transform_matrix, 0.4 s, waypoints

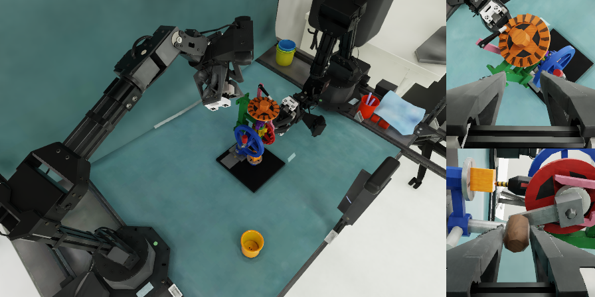R 12 -83 105, 0 100 -1, -13 1 99, 21. L 9 76 381, -21 -62 -76, -67 66 -36, 31. Camera -332 450 824, 43 -42 -80, -69 -72 0
right matrix: -0.991 -0.131 0.001 0.012 -0.001 0.013 1.000 -0.083 -0.131 0.991 -0.013 0.105; gripper: 0.021
left matrix: -0.717 -0.666 -0.207 0.009 -0.429 0.655 -0.621 0.076 0.549 -0.357 -0.756 0.381; gripper: 0.031

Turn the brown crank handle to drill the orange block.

right matrix: -0.992 -0.128 0.002 0.012 0.001 0.011 1.000 -0.082 -0.128 0.992 -0.011 0.106; gripper: 0.014
left matrix: -0.717 -0.665 -0.206 0.009 -0.429 0.655 -0.622 0.076 0.549 -0.358 -0.755 0.381; gripper: 0.030
